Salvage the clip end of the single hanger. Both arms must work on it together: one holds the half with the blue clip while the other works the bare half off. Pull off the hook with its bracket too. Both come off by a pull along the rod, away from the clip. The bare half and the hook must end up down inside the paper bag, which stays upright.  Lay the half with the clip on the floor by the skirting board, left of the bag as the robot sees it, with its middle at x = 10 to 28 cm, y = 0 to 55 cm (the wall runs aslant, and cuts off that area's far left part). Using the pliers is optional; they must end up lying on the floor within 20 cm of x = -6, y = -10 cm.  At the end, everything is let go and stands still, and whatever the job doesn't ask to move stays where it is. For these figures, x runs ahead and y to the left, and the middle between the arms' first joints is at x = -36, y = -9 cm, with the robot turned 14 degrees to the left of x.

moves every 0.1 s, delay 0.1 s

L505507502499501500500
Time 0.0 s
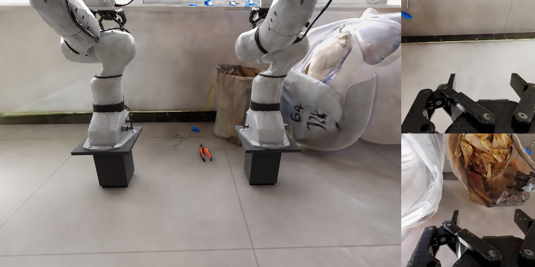C524 R576497558501588548400502498088e558456408 L394499556498588548400498500088e406455406

L511513503
L523527507497503501495
L530534510496504501495
L537543513494504501491
L539545514494505500500
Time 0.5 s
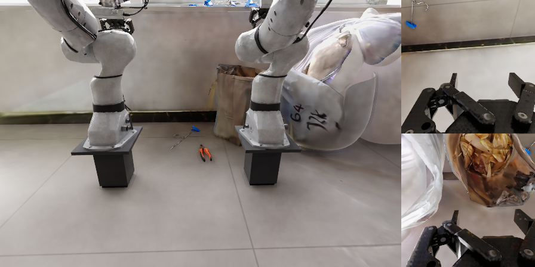C524 R576497558501588548400502498088e558456408 L405513558499591542400497506082e404449412

L541548513494505501493
L540547513495505501500
L540546513495505501493
L540546514494505500500
L540547514494505501493
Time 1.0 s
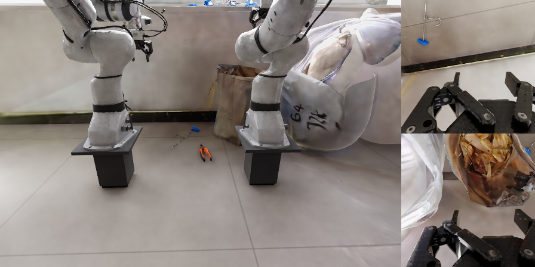C524 R576497558501588548400502498088e558456408 L426538564501595531401496516071e405435436

L540547515494505501500
L541547514494505501493
L540546514494504500500
L541546514494504501492
L540546514494505501500
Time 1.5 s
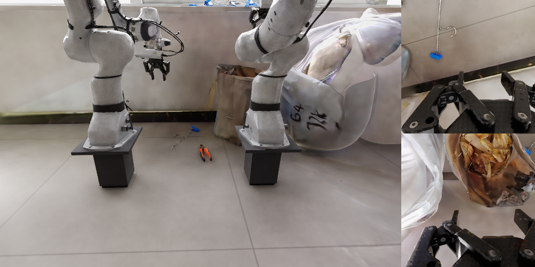C524 R576497558501588548400502498088e558456408 L446563569502598520403497525063e413429471

L540547515494505501493
L540547515494505501500
L540547514494505501493
L541547514494505501500
L539546515494505501492
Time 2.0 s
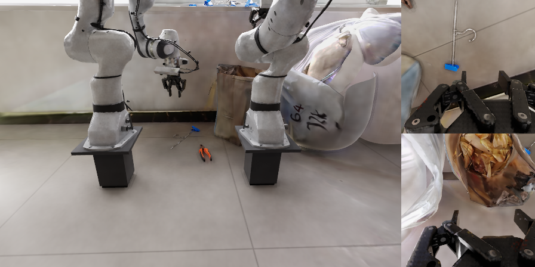C524 R576497558501588548400502498088e558456408 L467588575502600508406498535051e425439503

L540547514494505502500
L534540512495504502494
L529534511496503501500
L516520508498502501500
L510512506498502500500
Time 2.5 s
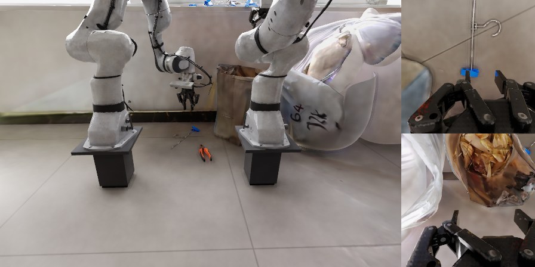C524 R576497558501588548400502498088e558456408 L483607580500600500409500541045e434453520

L504504502
L502501501
hold
hold
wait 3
L501510501500500500495
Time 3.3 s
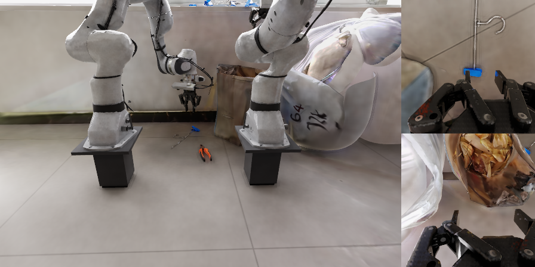C524 R576497558501588548400502498088e558456408 L484608581500600499409500542045e436458524

L502520503500500500495
L504538508501500500486
L506547511501501501490
L506552512501501501482
L507551512501501500491
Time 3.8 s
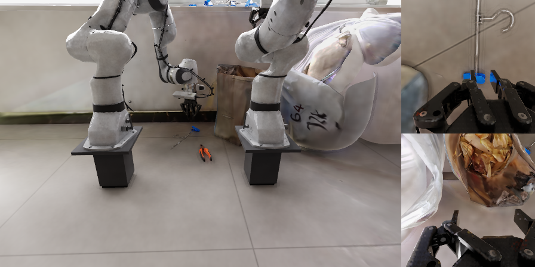C524 R576497558501588548400502498088e558456408 L486626583500600499410500543027e440469530

L503540509501500500492
L501531504
L501520502
L501517502
L500511502501500500481
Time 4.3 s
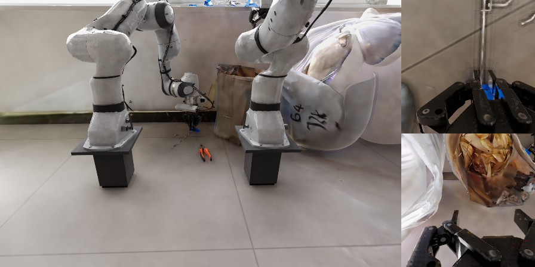C524 R576497558501588548400502498088e558456408 L487642585500600499410500543019e445482535

L500504502501500500481
L500499501501500501484
L500499500500500501494
hold
hold
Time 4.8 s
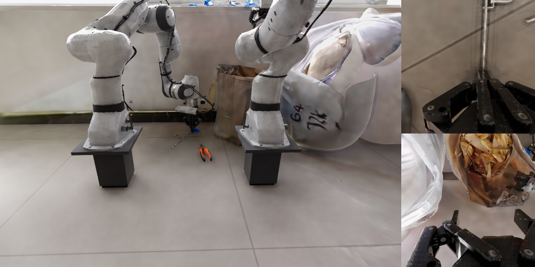C524 R576497558501588548400502498088e558456408 L487643585500600499410500543003e445484535

hold
R495502499499498500500 L499488500
R490504499499497500500 L499477500
R482506498498494499493 L499456499
R478508498497493499493 L500446498
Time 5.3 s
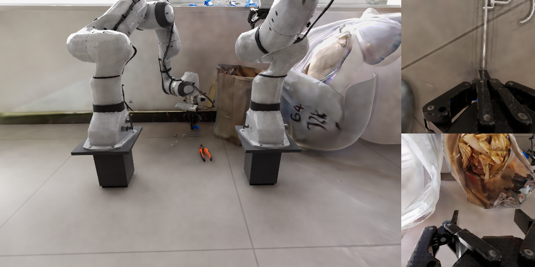C524 R572498557500589546400503494086e560455408 L487634586499600500410499543003e443476532

R471511496496490499488 L500437497500493500497
R467512496495489499493 L499435497499485500497
R463514496495488499487 L500434496499480500497
R462514496495487499492 L500434496499478500497
R461515496495487499486 L501435496500477500497
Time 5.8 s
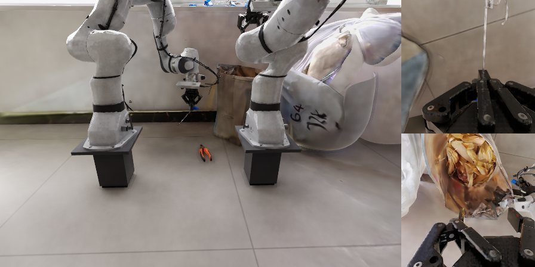C524 R555505555493592538404504473066e567453411 L487600586499600500401499517003e437454519

R461515495494487498492 L500436496500477500497
R461514496494487498486 L500436497500477500497
R461513496495487499493 L500435497499477500497
R461513496495487499486 L501435497499477500497
R461514496495487498492 L501435498499477500497
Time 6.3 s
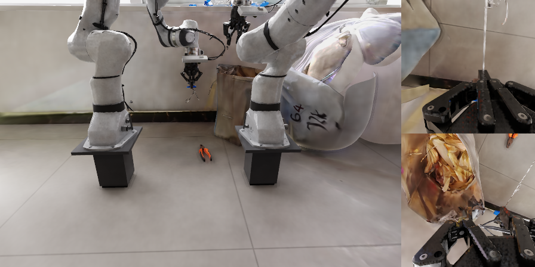C524 R535513552488596527413503450050e573446419 L487566585500600500404500474003e430439501

R464512497495488498486 L501436498500477500497
R467511498495489499491 L501436498500477500497
R474509498497491500490 L502442498499480500497
R478508498497493500500 L502448498499482500497
R486505499498495500500 L502467499499488499497
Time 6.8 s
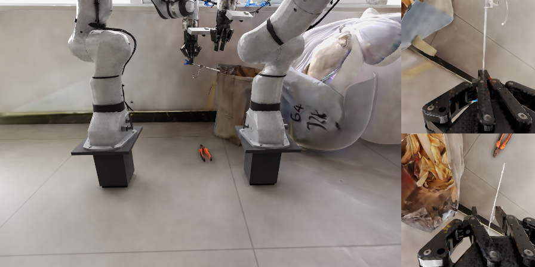C524 R520518551486598517424501435031e575440429 L486534585499600500421499438003e424432489

R490503500498496500500 L502480498500493499497
R495500500 L502494499499496499497
R498500499 L502498499
L502500499
L502500500
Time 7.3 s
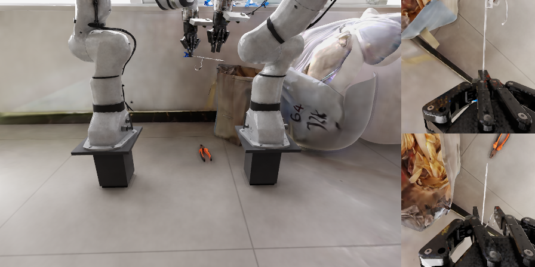C524 R518519551486598515426500433031e575438432 L486529585500600500426500433003e423432487

L502500500
L502500500
hold
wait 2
R498507501
R497515502
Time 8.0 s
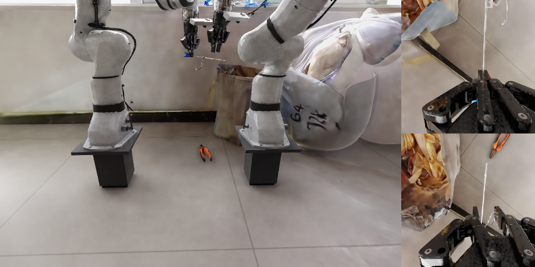C524 R518519551486598515426499433031e575438432 L487529585500600499426500433003e423432487

R496523504501500500494
R495526505501500500494
R495520504501500500494
R496516503
R498508502500500500475
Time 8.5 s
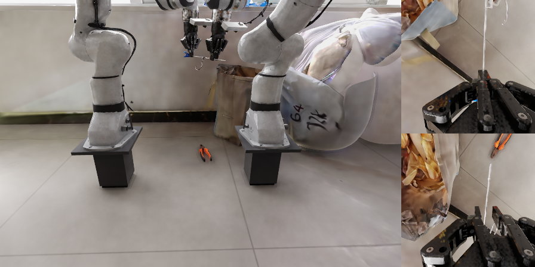C524 R516529552486598515426500432024e573436436 L487529585500600499426500433003e423432487

R499504501500501500476
R499500502500500500479
R499500502500500500490
hold
hold
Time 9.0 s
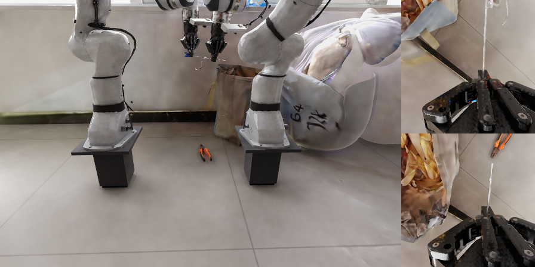C524 R516530552486598515426500433003e573436436 L487529585500600499426500433003e423432487

hold
R504500496
R508500491
R512501487
R513501485 L498500502
R509502488 L495500505
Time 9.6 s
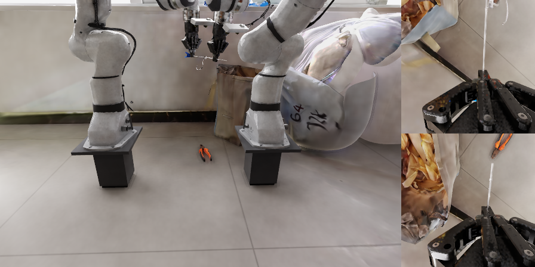C524 R519531549486598515426500433003e574437433 L488529584501600499426500433003e423432487

R504500496 L497501502
L501501498
hold
hold
hold
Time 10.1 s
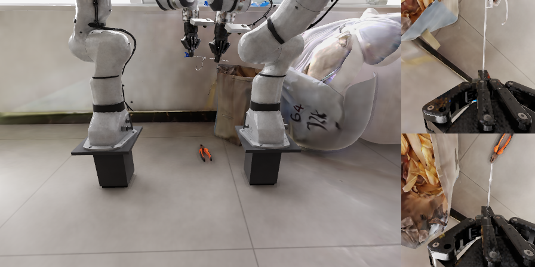C524 R519531548486598515426500433003e574438433 L487529585500600499426500433003e423432487

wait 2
R509500508499500498497
R518500515498500497497
R532500529495500496497
R539500537494500495497
R546499544494500494497
R546499545494500495497
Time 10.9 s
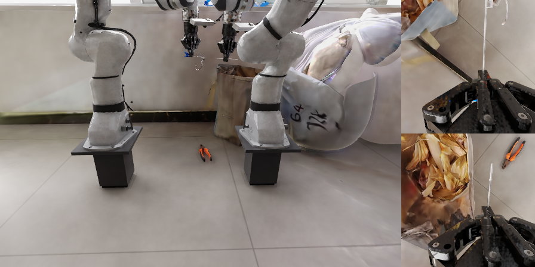C524 R536531563493599508426501433003e569433446 L487529585500600499426500433003e423432487

R545507543493500495497
R545517542493499494497
R529540530496499496497
R516554518
R504565505
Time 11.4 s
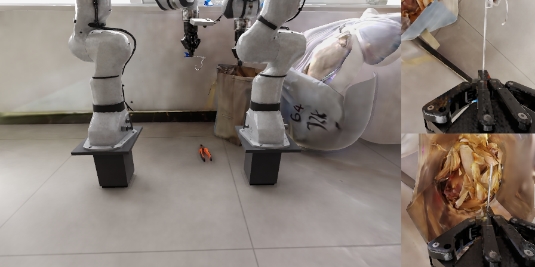C524 R555545579500600499426500433003e564428473 L487529585500600499426500433003e423432487

R500566502
R498566501
R498566501
R498563502
R498561502
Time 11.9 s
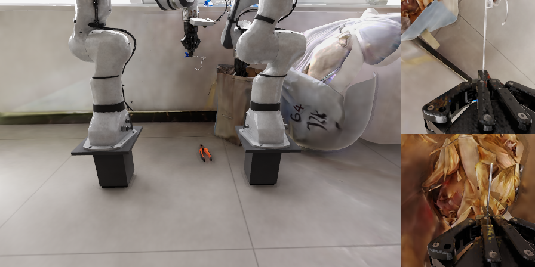C524 R556580579500600500426500432003e560433496 L487529585500600499426500433003e423432487

R498548502
R498537502
R498524502
R498521501
R499512501500500500525
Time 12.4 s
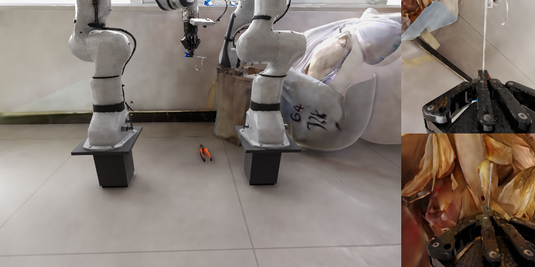C524 R555599579500600500426500432003e557440513 L487529585500600499426500433003e423432487

R499504501500500500525
R499498501500500500523
R499499500500501500513
hold
hold
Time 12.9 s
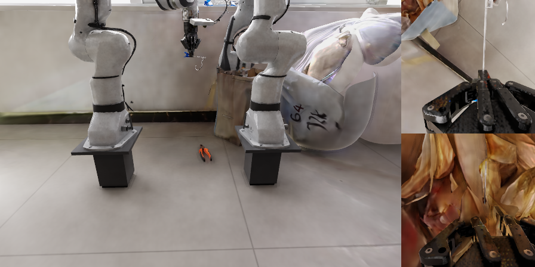C524 R555600580500600500426500433029e557442514 L487529585500600499426500433003e423432487

hold
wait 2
R500489500
R500478500
R500457498
R500446497
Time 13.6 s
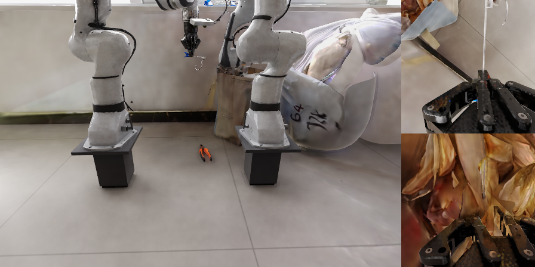C524 R555591580500600500426500433029e558438506 L487529585500600499426500433003e423432487

R500437498
R501435498
R501435498
R501434499
R498434498
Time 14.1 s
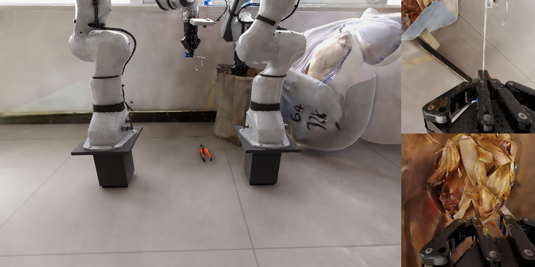C524 R555557580500600501426500433029e563429481 L487529585500600499426500433003e423432487

R495435498
R484446493498501505500
R475458491496502511500
R467474489495502520500
R466480489495503524500
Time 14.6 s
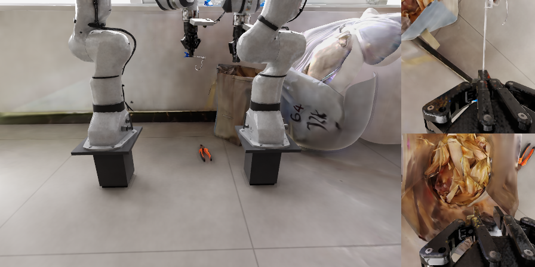C524 R545532577485599497425486435029e566428465 L487529585500600499426500433003e423432487

R462487486494504525505
R457490485494504524505
R453492485495504525506
R456492485495504525500
R461492485495504523500
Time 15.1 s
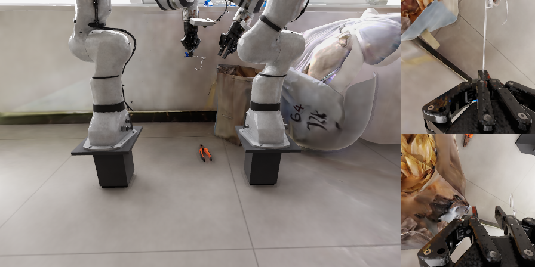C524 R523526569442581490436447445035e569428464 L487529585500600499426500433003e423432487

R463492488496504520500
R474495492497503514500
R484497494498502509500
R494499499500501504500
hold
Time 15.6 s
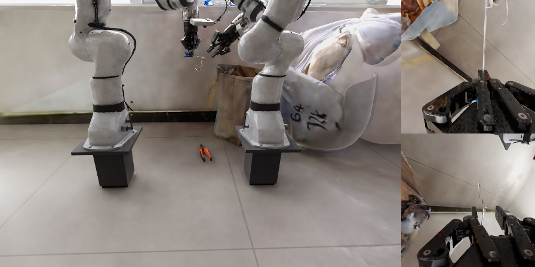C524 R511523565425565489448431450035e571429464 L487529585500600499426500433003e423432487

hold
hold
hold
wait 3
R494504499
R488508499
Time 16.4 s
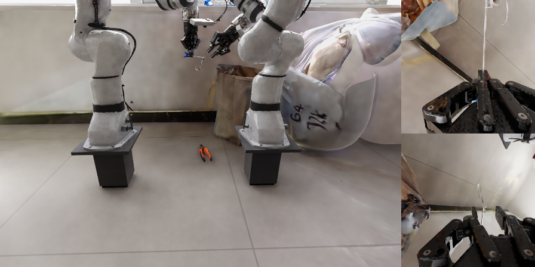C524 R511523565425565490448431450035e571428464 L487529585500600499426500433003e423432487

R482513498500500499494
R480515499501500499494
R484513500501500499492
R488510500
R494505501500500500472
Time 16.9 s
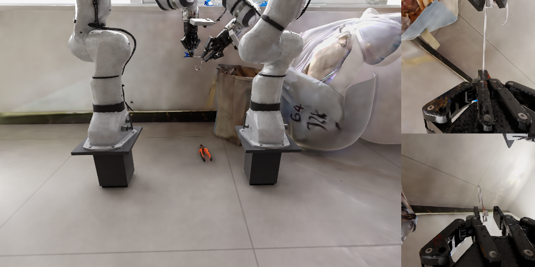C524 R502529564425566490447432449026e570428466 L487529585500600499426500433003e423432487

R497502501500500500474
R500501501500500500478
R500500500500500500488
R500500500500499500493
R500500500500499500493
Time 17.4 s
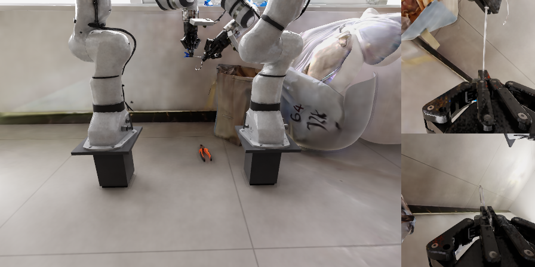C524 R502530564425566491447432449007e569428467 L487529585500600499426500433003e423432487

R503500496499500500493
R506500493
R510500488
R513501485 L498500502
R513502484 L495500505
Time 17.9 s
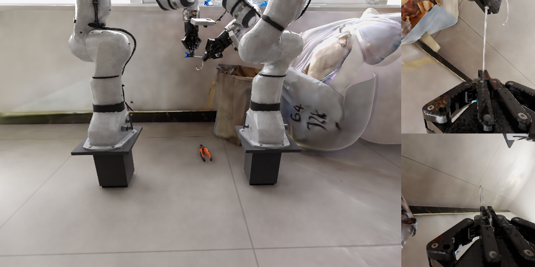C524 R504529562425565491447432449007e570428464 L489529583501600498426500433003e423432487

R513503484 L492500507
R510504487 L490500509
R507503491 L491500509
R500499502 L503501498
R499500501 L503500498
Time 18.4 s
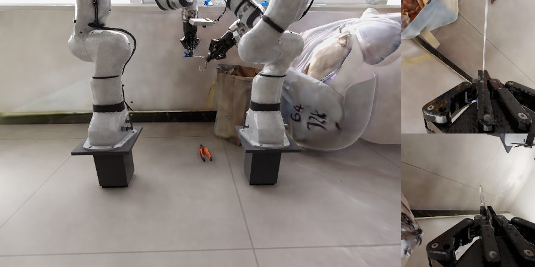C524 R507530558425566490447432449007e572429460 L487529584500600499426500433003e423432487

L498500501
hold
hold
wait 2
R508496504501499495493 L498509502500499500497
R516492507502498491493 L496519503500497500497
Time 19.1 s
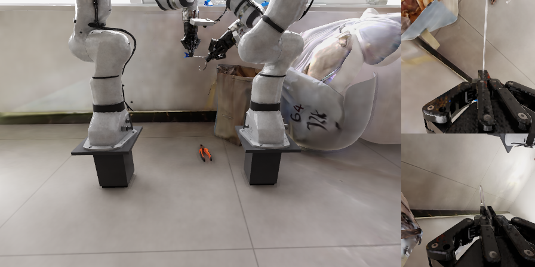C524 R508530558427567490446433449007e572429460 L487529585500600499426500433003e424432489

R529484513504497484493 L493539507501494500497
R537482514504496480493 L491551509501492500497
R546484519505496476493 L489560510501491500497
R550488521504496475493 L488562511501490501497
R555496523505496474493 L487563511501490501497
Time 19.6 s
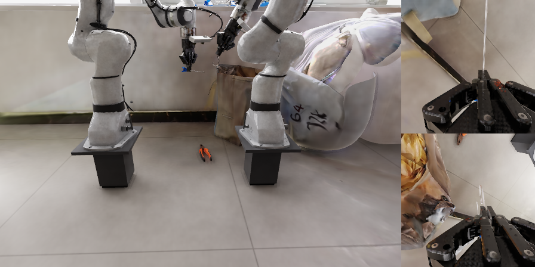C524 R527523568457590494430462440007e570429458 L482555588500600499437499422003e427436497

R555499524504496475493 L488563512501491500497
R550507523505496475493 L488562512501491500497
R546512521505496475493 L488562511501490500497
R533532515504497483493 L489562511501490500497
R527548512502499491493 L489563512501490499497
